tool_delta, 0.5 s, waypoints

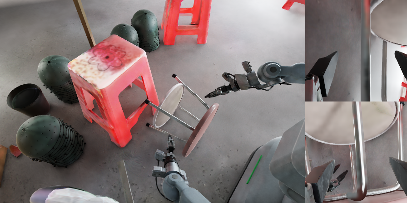R 298 768 552, -77 64 -1, 55 68 49, 71. L 91 950 378, 1 48 88, 8 -87 48, 70. Camera 1029, 0 83 56, 100 0 0

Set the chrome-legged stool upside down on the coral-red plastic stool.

R502500511498497495499 L489497508498489501499
